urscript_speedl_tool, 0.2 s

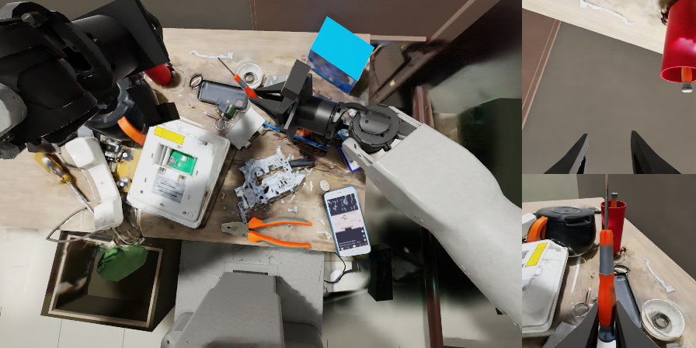R -25 388 185, -89 22 40, 41 -1 91, 13. L -177 278 235, -1 66 75, -97 19 -18, 33. Camera 514, -4 99 10, 100 4 0

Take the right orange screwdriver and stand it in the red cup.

speedl(in_tool([0.000, 0.000, 0.000, 0.00, 0.00, 0.00]), a=5) # right
rq_move(255) # right
speedl(in_tool([0.045, -0.101, -0.065, 0.46, 0.54, 0.05]), a=5) # left
rq_move(157) # left
